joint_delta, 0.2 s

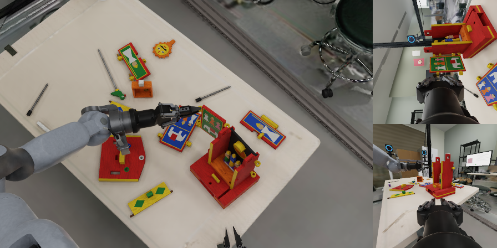R joints -59 64 -23 85 17 13 -12, 378 114 43, 55 81 -21, 83 -56 -1, 20. L joints 66 -31 -6 -66 49 -30 -46, 520 403 173, 86 -51 -1, -1 0 -100, 10. Camera 106 -6 1335, 28 31 -91, 74 -67 0

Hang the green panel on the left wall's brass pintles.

R500500500500500500500499 L496498500505503498496490
